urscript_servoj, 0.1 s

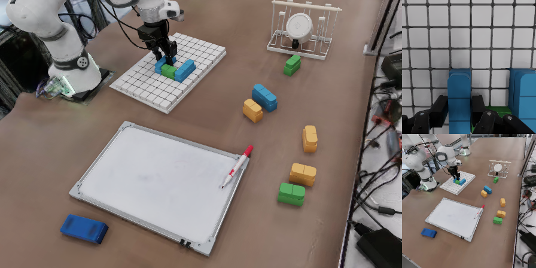R joints 16 -9 15 -168 5 159 -54, 290 162 51, -1 0 -100, 99 -17 0, 30. Camera 878 -592 740, -35 54 -77, 90 42 -11
servoj([0.2747, -0.1496, 0.2611, -2.9327, 0.0908, 2.7785, -0.9351])
rq_move(133)

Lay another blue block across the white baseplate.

servoj([0.2737, -0.1253, 0.2656, -2.9340, 0.0804, 2.8038, -0.9134])
rq_move(62)
